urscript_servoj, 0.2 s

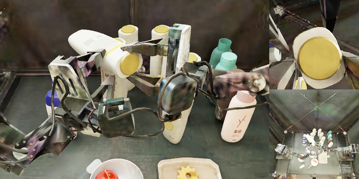R joints -2 -10 37 -136 30 65, 89 9 300, 37 92 -8, 23 -2 97, 40. L joints -18 6 27 95 83 -46, 94 50 285, 90 -45 2, 8 21 97, 52. Camera -303 -12 577, 75 2 -66, 1 -100 -1
servoj([-0.0370, -0.1790, 0.6401, -2.3805, 0.5162, 1.1400]) # right
rq_move(60) # right
servoj([-0.3167, 0.0976, 0.4671, 1.6591, 1.4450, -0.8081]) # left
rq_move(0) # left

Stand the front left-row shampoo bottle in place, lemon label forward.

rq_move(255) # right
servoj([-0.2867, 0.1006, 0.4495, 1.6743, 1.4211, -0.7970]) # left
